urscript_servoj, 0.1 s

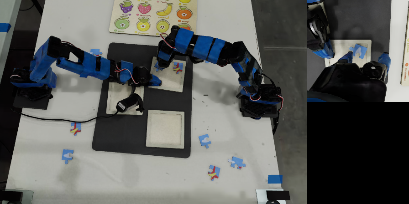R joints 21 44 -41 80 -73, 99 -42 37, 5 13 -99, 100 -8 4, 61. L joints -7 41 8 -20 3, 36 -39 29, 9 -87 -48, -5 48 -88, 2. Camera -266 -31 681, 33 1 -94, 7 -100 2
servoj([0.3702, 0.7600, -0.7193, 1.4000, -1.2742]) # right
rq_move(120) # right
servoj([-0.1193, 0.7206, 0.1461, -0.3448, 0.0512]) # left
rq_move(251) # left

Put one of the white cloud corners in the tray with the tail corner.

servoj([0.3825, 0.7508, -0.7060, 1.3987, -1.2682]) # right
rq_move(124) # right
servoj([-0.1171, 0.7397, 0.1730, -0.3317, 0.0503]) # left
rq_move(252) # left
